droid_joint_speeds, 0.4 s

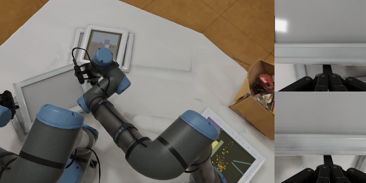R joints -32 -121 -88 -45 106 -71, 440 334 116, -9 37 -93, 77 61 17, 0. L joints -1 -85 -127 -60 76 141, 204 636 119, 24 -4 -97, -78 -60 -17, 1. Camera 125 -14 1148, 30 9 -95, 28 -96 0

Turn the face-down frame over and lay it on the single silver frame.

[0.05, -0.10, 0.09, 0.00, 0.01, -0.05, 1.00, 0.09, -0.08, -0.01, 0.08, 0.00, 0.00, 0.99]
